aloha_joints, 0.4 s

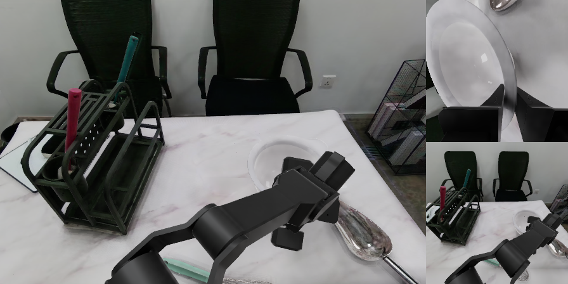R joints -83 91 63 -32 -20 59, 373 105 113, 42 40 -82, -60 -56 -58, 7. Camera 36 -80 642, 40 59 -70, 84 -55 1
[-1.455, 1.589, 1.092, -0.552, -0.356, 1.030, 0.09]

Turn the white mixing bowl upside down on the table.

[-1.430, 1.583, 1.140, -0.595, -0.318, 1.100, 0.00]
